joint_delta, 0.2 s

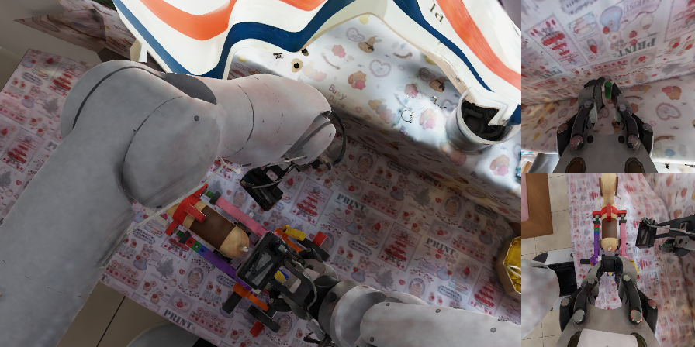R joints 33 -77 -55 -124 12 12 -10, 263 71 187, 10 72 -68, 99 -15 -1, 21. L joints -19 -95 72 -71 109 -7 21, 478 112 50, 16 -6 -99, 34 94 0, 11. Camera 202 52 1030, 20 11 -97, 46 -89 0

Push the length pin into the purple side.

R500500500500500500500479 L394531493361494488480489
